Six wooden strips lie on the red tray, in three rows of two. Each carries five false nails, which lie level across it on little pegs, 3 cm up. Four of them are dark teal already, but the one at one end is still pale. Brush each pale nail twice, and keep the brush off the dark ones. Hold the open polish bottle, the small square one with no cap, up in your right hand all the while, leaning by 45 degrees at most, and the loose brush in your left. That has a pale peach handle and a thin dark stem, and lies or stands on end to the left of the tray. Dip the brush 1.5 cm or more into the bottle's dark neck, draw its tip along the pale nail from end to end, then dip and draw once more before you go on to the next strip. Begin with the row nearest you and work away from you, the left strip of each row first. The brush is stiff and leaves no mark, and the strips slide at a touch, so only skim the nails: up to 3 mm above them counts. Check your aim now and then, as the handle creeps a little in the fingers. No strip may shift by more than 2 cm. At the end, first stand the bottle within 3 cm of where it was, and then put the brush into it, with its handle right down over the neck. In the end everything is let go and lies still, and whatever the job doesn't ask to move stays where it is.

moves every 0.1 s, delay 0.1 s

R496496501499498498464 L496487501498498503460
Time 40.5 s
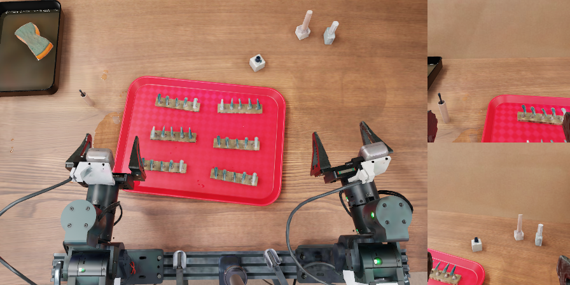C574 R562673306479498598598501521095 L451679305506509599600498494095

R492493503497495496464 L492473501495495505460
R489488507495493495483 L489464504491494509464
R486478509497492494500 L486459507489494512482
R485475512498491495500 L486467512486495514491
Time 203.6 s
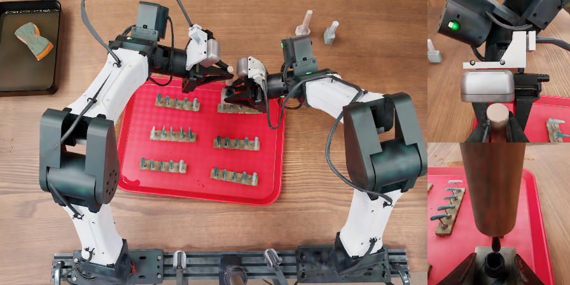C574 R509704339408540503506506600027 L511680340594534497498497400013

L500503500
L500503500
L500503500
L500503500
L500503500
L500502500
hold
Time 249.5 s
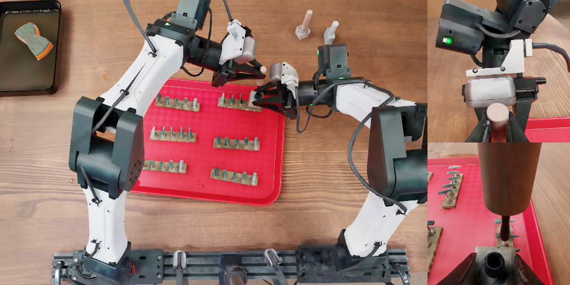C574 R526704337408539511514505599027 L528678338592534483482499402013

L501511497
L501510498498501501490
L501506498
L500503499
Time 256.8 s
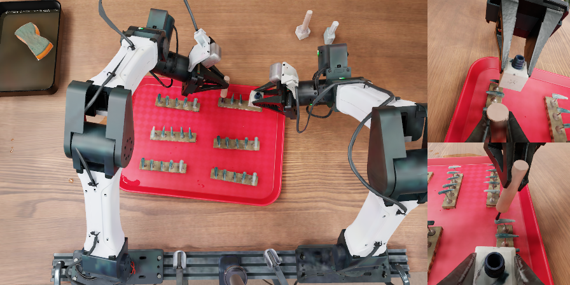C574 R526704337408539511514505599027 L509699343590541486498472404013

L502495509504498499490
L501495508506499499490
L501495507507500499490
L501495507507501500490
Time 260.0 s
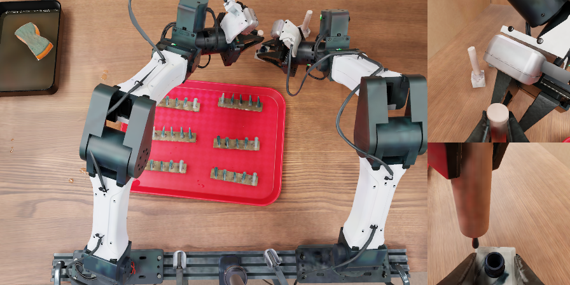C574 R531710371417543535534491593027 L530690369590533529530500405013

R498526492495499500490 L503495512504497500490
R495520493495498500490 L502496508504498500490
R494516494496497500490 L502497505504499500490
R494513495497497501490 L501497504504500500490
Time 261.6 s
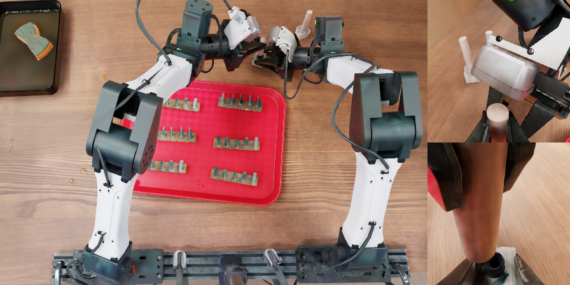C574 R530716370416544531532495595027 L532696368590534527528500404013

R497505497 L499498504
R497502498 L499498504
R498501499 L499499503
L499499502
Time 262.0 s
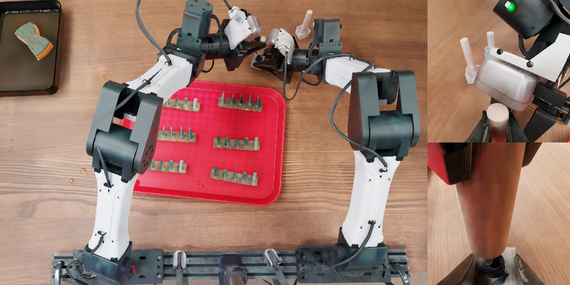C574 R529718369415544529531496595027 L532696368590533527529501404013

L499498502
hold
hold
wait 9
R500500500501501499538
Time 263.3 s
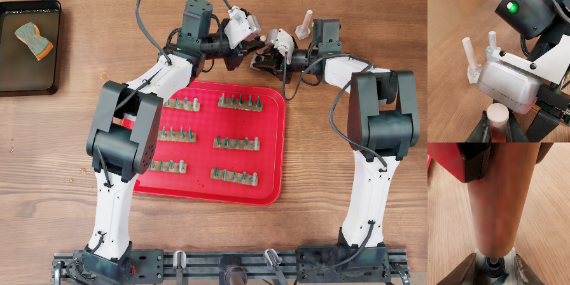C574 R529718369415544529531496595027 L532696369590533528529502404013

R500500500500500499538
R500500500500500499529
hold
hold
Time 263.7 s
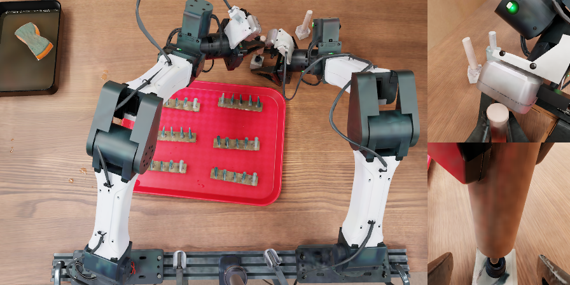C574 R529718369415544529531497595064 L532696369590534528529502404013

hold
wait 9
L499500501
L498501502501500501490
L499504502
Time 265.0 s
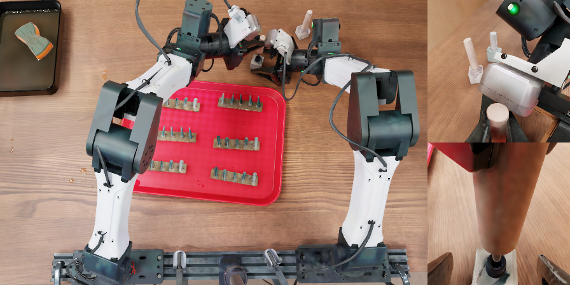C574 R529718369415545529531496595064 L531695369590533528529502404013

L499508501
L499511500499501501490
L499515500
L500517499498501502490
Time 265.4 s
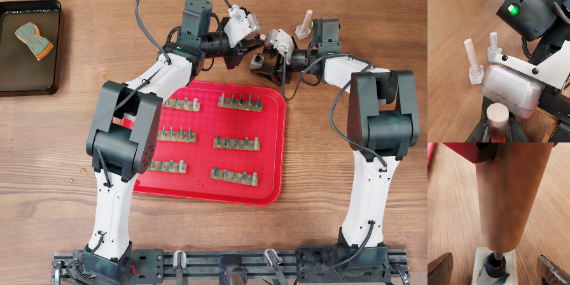C574 R529718369416545529531496595064 L531695369590534528529503404013

L500520498497501502490
L500517498
L500518497497501501490
L501518496497501501490
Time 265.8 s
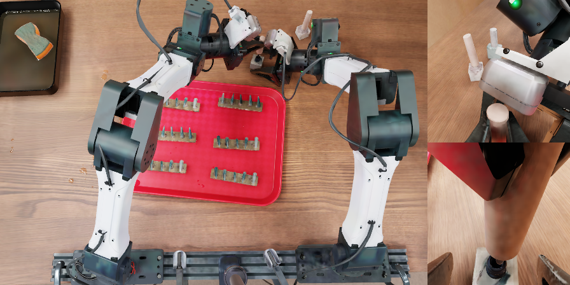C574 R529718369416545529531496595064 L531697370590535528529502404013

R503499500 L502519495497501501490
R503499501 L501518495497501501490
R503499500 L500517496497501501490
R502499500 L500515496
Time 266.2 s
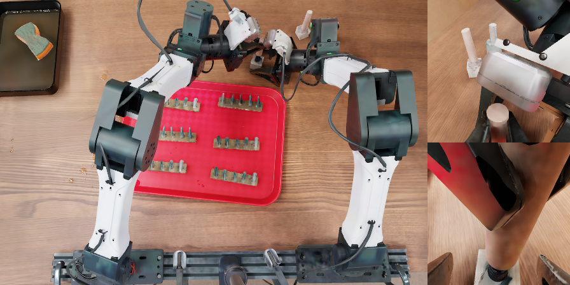C574 R528718369415545529530496595064 L531699369589535527529501404013

L500514496
L500513496
L500512496
L500511497
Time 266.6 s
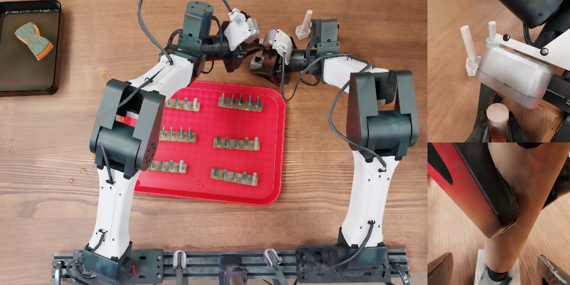C574 R528718369415545529530496595064 L531700369589536527529500404013

L500508497
L500505497
L500503498
L500503498
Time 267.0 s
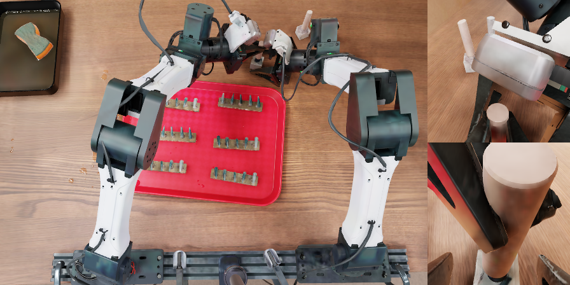C574 R528718369415545529530496595064 L531702369589536526528499404013

L500503498
L500503498
L500502499
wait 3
L501498501502500500490
L501495502504500499490
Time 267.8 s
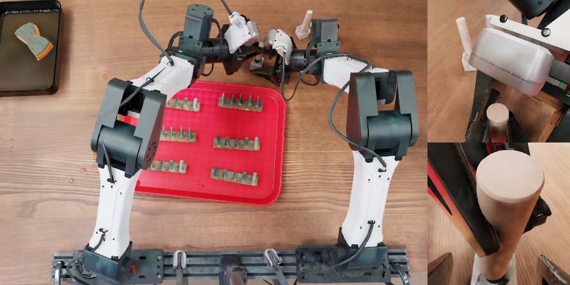C574 R528718369415545529530496595064 L531702369589536526528499404013

L501496502503500499490
L501496502503500499490
L501495503503500499490
L501497502
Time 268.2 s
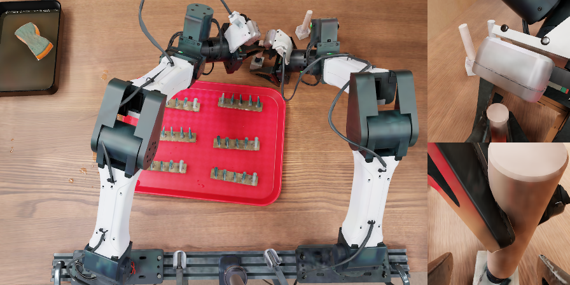C574 R528718369415545529530496595064 L532701369590534527528502404013

L501499501
L500503501500499500490
L500506500
L500509500498500501490
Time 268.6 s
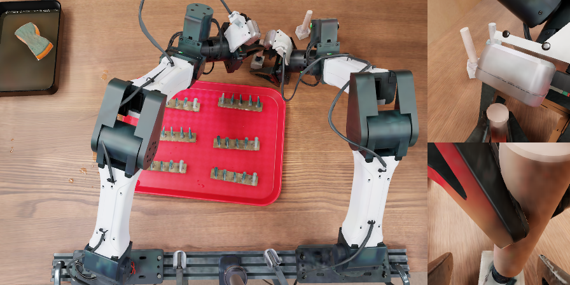C574 R528718369415545529530496595064 L532701370590533528528504404013

L500510500497500501490
L500509500
L500507500498499501490
L500505500
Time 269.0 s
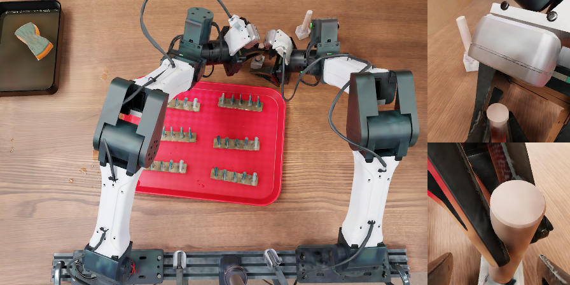C574 R528718369415545529530496595064 L532704369590534527528502404013

L500507500498499501490
L500510500
L500510500497499501490
L500510500497499501490
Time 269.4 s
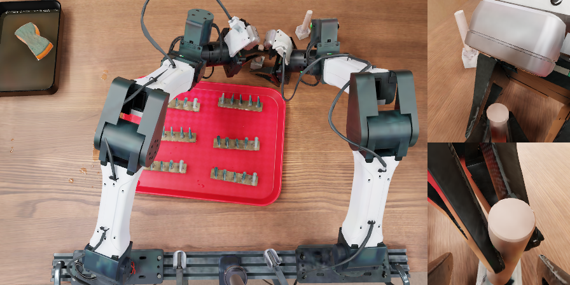C574 R528718369415545529530496595064 L532706369590535527528501404013

L500512499497499501490
L499514499496499501490
L499514499496499502490
L499513499496499502490
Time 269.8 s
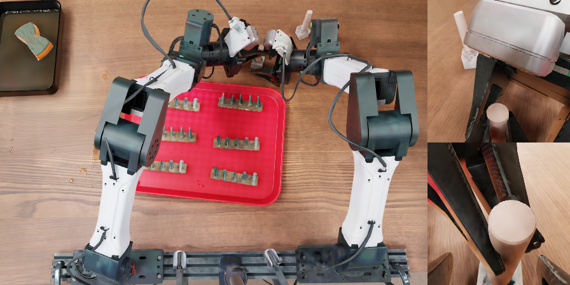C574 R528718369415545529530496595064 L532706369590534526528502404013

L499513499496499502490
L499513499496499502490
L499513499496499502490
L499513500496499502490
L500500500500500500490
L500500500
L500502499
L500502499
R511498497500502500500 L500502499499500500531
R522497493499503500500 L499502499499500500531
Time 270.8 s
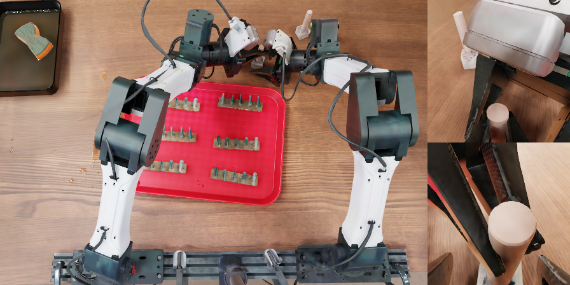C574 R528718368415545529530496595064 L532706369590534526527501404017

R530492492 L500501499499500500521
R532489492501501500500 L500495500
R528479496505499500500 L500492501
R525470499507498500500 L500492501
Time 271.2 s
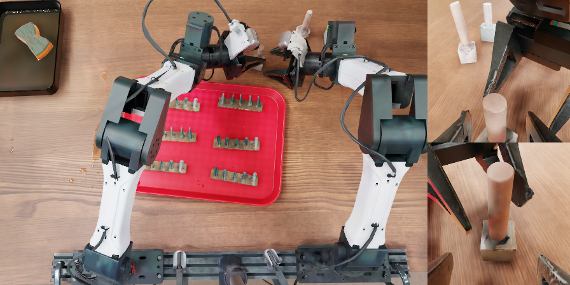C574 R538715366417546531534498594064 L532708369590535525527500404042

R518472502508498500500 L500493501
R516468502508498500500 L489481503502499500500
R516466500506498500500 L478470506503497499500
R514464500505499501500 L472458503505498498500
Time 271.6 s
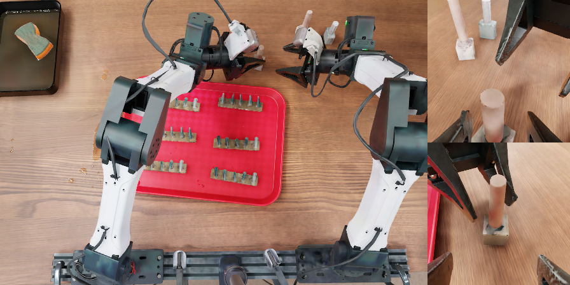C574 R544708364416545531533496594064 L531709368590537525527498404042

R513464502506499500500 L466447503508498498500
R508472502504499500500 L466444500508499498500
R505480503503499500500 L469447496507500498500
R503488505 L476450497508501498500
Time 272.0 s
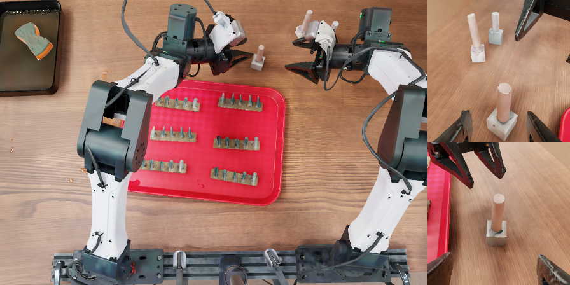C574 R548699362416545532533495594064 L522699367589536528530499405042

R502492505 L482453499508501498500
R502493505 L486457501508501498500
R502493505 L488460502508501498500
R502493505 L490465504508500498500
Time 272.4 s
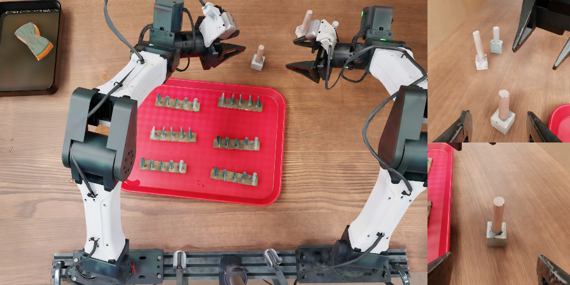C574 R548698362416545532533494594064 L517690366589535527529500404042

R502493505 L491464505507500498500
R502495504 L491464504507500498500
R501498502 L491463505507500498500
L491461505508500498500
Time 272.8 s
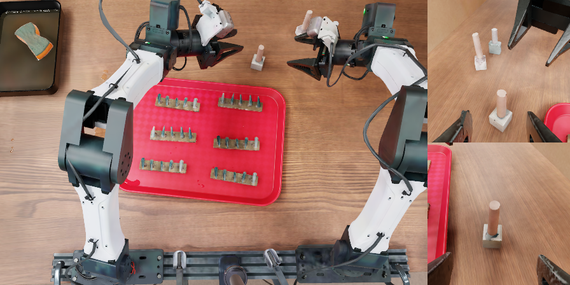C574 R549697363416544533533493594064 L516688365590536527529499404042

L492461505508500498500
L492463506508500498500
L492464506508500498500
L492465506507499499500
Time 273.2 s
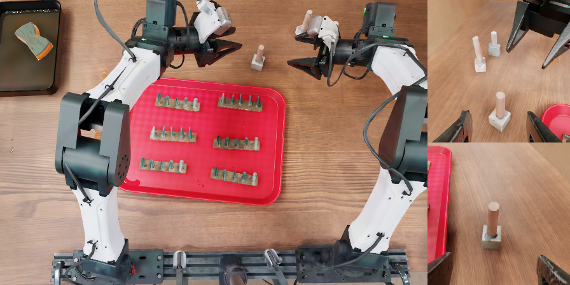C574 R549696363416544533533492594064 L515685365590536526529499404042

L493466506508499499500
L494467507509499498500
L494469507509499498500
L494471507508499498500
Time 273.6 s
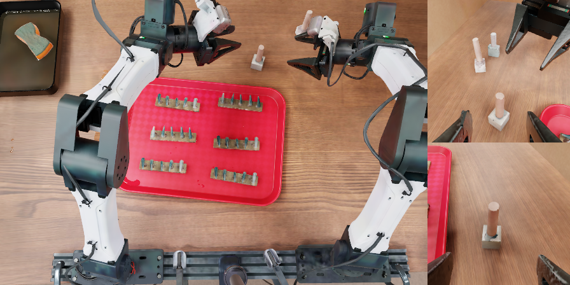C574 R549696363416544533533492594064 L515683364590536526528498404042

L494471507508499498500
L494471507508499498500
L495474506507499498500
L498483504505500499500
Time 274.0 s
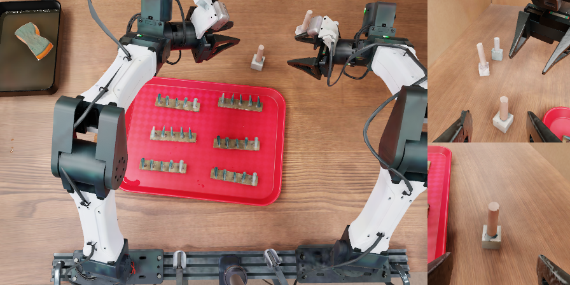C574 R549696363416544533533492594064 L513679365590534528529502404042

L500494501
hold
L500504500
L500504500
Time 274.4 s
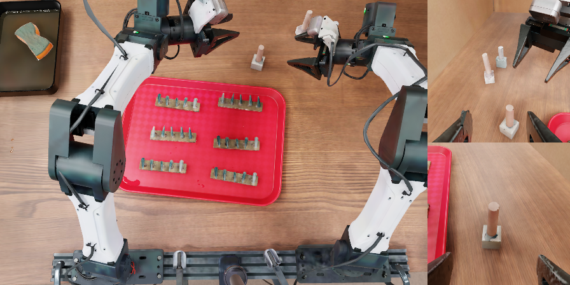C574 R549696363416544533533492594064 L513675366590532529529505405042

L500503500
L500503500
L500503500
L500503500
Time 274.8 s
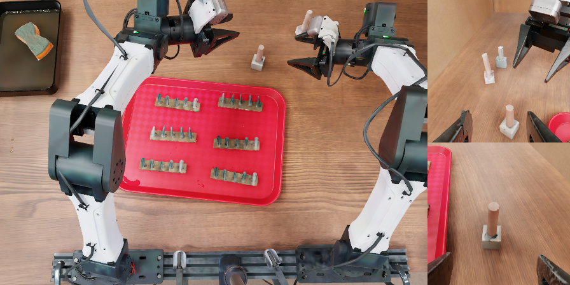C574 R549696363416544533533492594064 L513675366590532529529505405042

L500503500
L500503500
L500503500
L500503500
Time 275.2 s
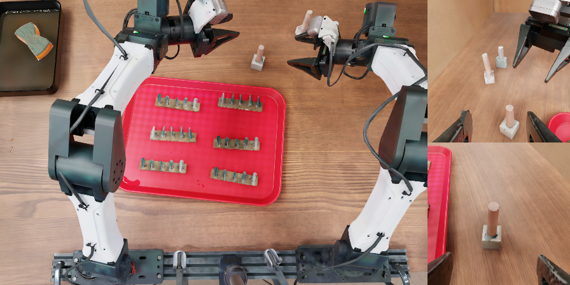C574 R549696363416544533533492594064 L513675366590532529529505405042

L500503500
L500503500
L500503500
L500502500
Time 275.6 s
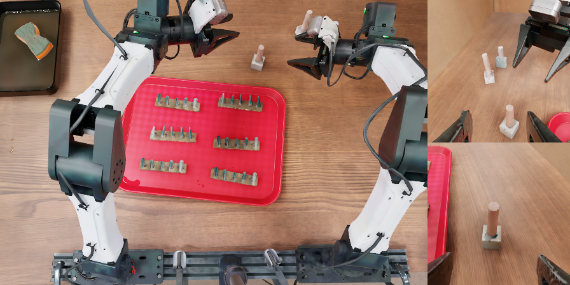C574 R549696363416544533533492594064 L513675366590532529529505404042

L500503500
L500502500
L500502500
L500502500
L500502500
L500502500
L500502500
done
